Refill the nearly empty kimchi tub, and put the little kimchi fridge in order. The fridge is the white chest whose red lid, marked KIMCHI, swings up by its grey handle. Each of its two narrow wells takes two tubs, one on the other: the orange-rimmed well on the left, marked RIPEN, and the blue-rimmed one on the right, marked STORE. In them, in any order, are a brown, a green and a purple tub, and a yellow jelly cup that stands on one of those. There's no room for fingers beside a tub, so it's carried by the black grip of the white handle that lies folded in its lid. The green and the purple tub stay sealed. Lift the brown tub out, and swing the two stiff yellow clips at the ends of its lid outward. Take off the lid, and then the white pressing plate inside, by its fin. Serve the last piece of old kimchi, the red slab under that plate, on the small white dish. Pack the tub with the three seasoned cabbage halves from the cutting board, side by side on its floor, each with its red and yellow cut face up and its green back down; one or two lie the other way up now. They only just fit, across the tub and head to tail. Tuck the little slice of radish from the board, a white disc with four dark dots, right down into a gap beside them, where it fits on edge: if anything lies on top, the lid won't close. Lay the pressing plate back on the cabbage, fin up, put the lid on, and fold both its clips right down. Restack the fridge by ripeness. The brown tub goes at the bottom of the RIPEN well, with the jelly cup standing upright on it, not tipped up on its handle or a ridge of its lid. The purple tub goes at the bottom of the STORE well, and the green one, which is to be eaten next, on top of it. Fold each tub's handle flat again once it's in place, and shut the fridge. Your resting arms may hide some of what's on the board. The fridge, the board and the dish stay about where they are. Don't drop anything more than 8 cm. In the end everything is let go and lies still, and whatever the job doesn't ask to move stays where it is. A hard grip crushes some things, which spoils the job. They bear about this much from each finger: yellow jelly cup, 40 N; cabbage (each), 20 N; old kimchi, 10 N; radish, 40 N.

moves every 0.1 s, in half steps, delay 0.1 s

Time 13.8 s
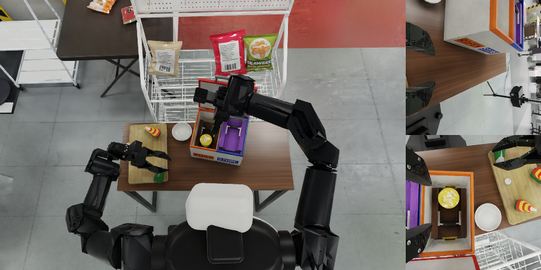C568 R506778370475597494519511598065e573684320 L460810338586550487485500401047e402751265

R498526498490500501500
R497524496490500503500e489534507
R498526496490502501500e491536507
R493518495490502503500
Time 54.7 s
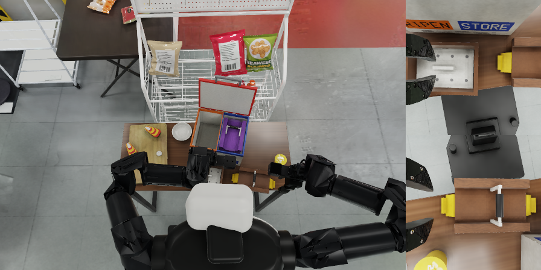C568 R582820318483598503516500599047e639708267 L500811328506600498484499401027e429740303

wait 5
L504516500502502502500
L508530501
L508532497
L504526497
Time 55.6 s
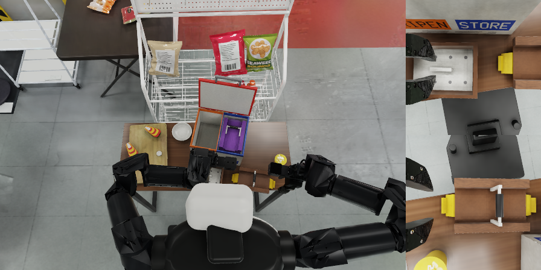C568 R582820318483598503516500599047e639708267 L501815329505600500483501401027e430742302

L502522498
L500518498
L502512500
L502512500
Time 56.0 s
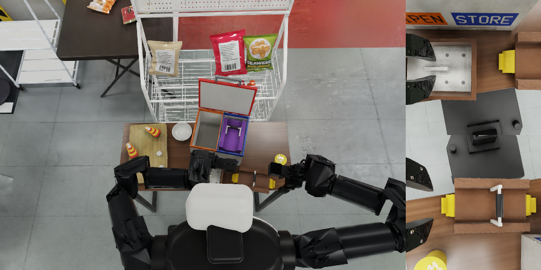C568 R582820318483598503516500599047e639708267 L501819329505600499483500401027e430744301

L502514500
L500516500
L500512500
L500506498500502500492
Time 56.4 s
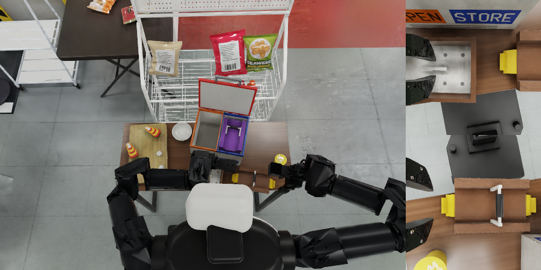C568 R582820318483598503516500599047e639708267 L501821329505600500483500401027e431746300

L500502500500502500492
L500500500500500502484
L500500500500500502486
L500500500500500500488e502506496
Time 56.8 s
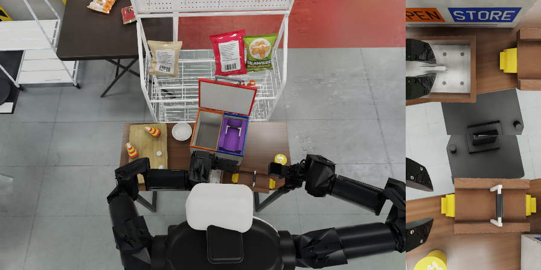C568 R582820318483598503516500599047e639708267 L501822329505600499482500402015e431746299

L500502502500500500491e501508494
L498504500498500500493
L498502500500500500494
L498502498500498502495
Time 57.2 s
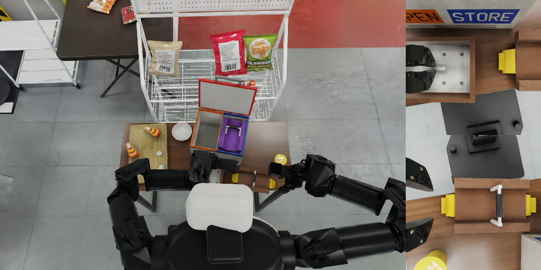C568 R582820318483598503516500599047e639708267 L502821329506600499482500402007e431747299

L498502498500500502495
hold
hold
hold
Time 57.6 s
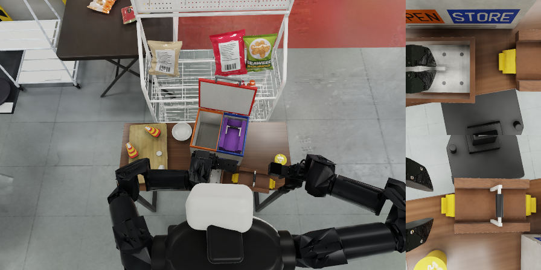C568 R582820318483598503516500599047e639708267 L502821329505600500482501402007e431746299

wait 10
L498494500
L498486502
L500478504
L502472504
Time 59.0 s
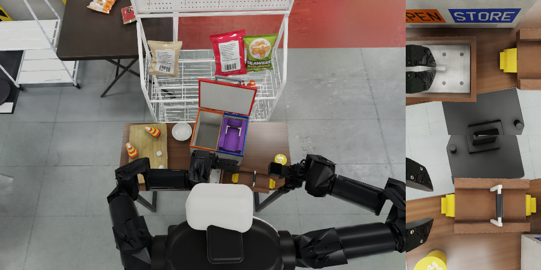C568 R582820318483598503516500599047e639708267 L501820329504600499482500402007e431746300

L502470502
L502472502
L503466504
L502462502
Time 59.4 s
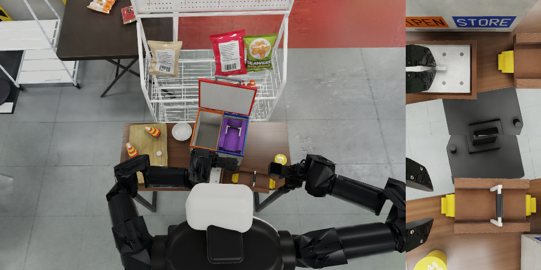C568 R582820318483598503516500599047e639708267 L501815329504600499482500402007e430742302

L494432501502510498494
L486406498502522498494
L479386504502530500494
L474380501502536500494e449396520
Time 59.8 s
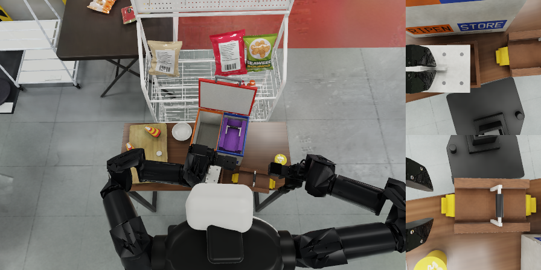C568 R582820318483598503516500599047e639708267 L499801327504600497471499404007e425733305

L471378505504538498494e442392509
L469376506504536498494
L457398519504536498494
L446418532504538498494
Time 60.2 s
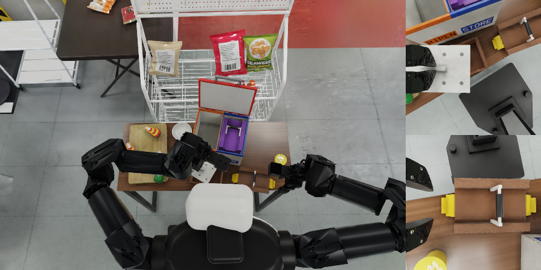C568 R582820318483598503516500599047e639708267 L492778327504600496446499416007e414715306

L437452539502530500494e436440460
L438476547502524498494e448446464
L436486547502522500494
L460492531502512502494
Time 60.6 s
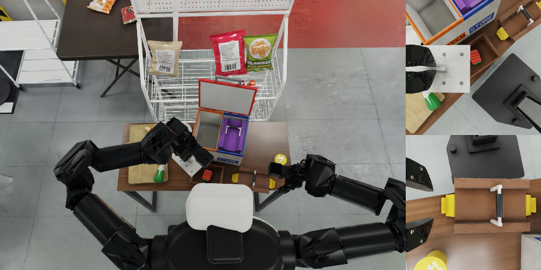C568 R582820318483598503516500599047e639708267 L480770334504600496427500431007e402706298

L464508530502514500494
L457522537502526500494e486488484
L451524538500522502494e489486489
L468536530500522502494
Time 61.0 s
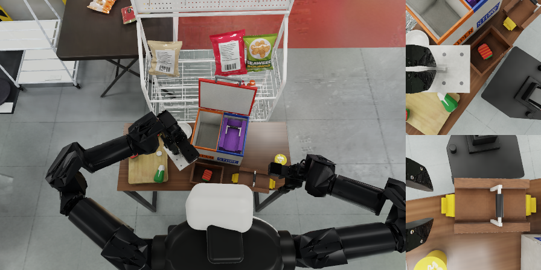C568 R582820318483598503516500599047e639708267 L472773341504600496418501443007e399705295

L483556526502524500494
L488568519500526502494
L494568515500524502494
L498568516500522502494
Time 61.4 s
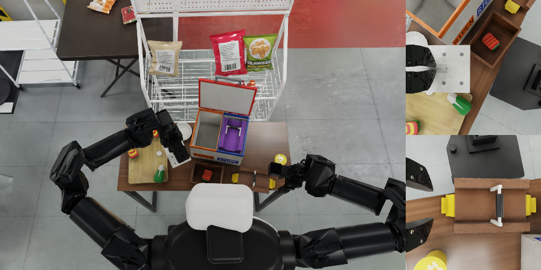C568 R582820318483598503516500599047e639708267 L468784346503600496409501459007e400707296

L501570512500524502494
L501550510500516500494
L501550510500516500494
L500560514500520502494
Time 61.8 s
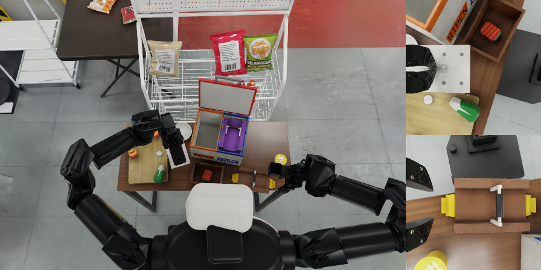C568 R582820318483598503516500599047e639708267 L468797349503600496404501472007e404711299

L501572512500522502494
L501550510500516502494
L499548508500516502494
L505554513502518500494
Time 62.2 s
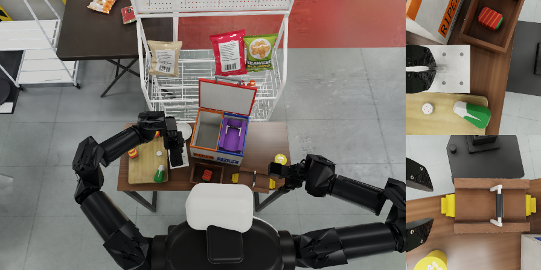C568 R582820318483598503516500599047e639708267 L468809351502600495401501485007e409715303

L501556508500516502494
L501544508500514502494
L501526508502510502494e517520506
L502522504e512518501
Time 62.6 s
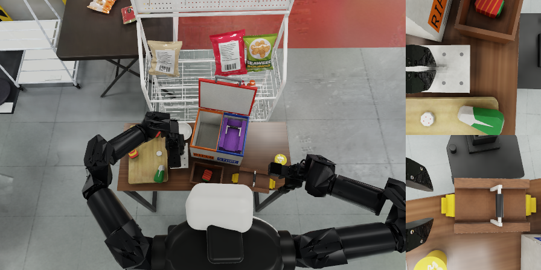C568 R582820318483598503516500599047e639708267 L468819353501600495400501496007e414719305

L503522504
L503520504
L502514502
L502512500
